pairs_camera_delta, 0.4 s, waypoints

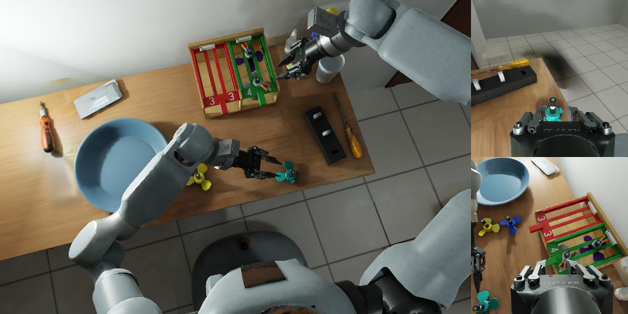R 118 -230 919, -50 14 85, 11 -97 23, 36. L 129 38 1028, 81 22 54, -11 97 -23, 35. Camera 1109, 0 -23 -97

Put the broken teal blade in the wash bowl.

R: rotation rx=+0.1 ry=+0.0 rz=+0.1 grip=+1 | L: position x=+5 y=+2 z=+4 rotation rx=+0.1 ry=+0.1 rz=+0.5 grip=+1
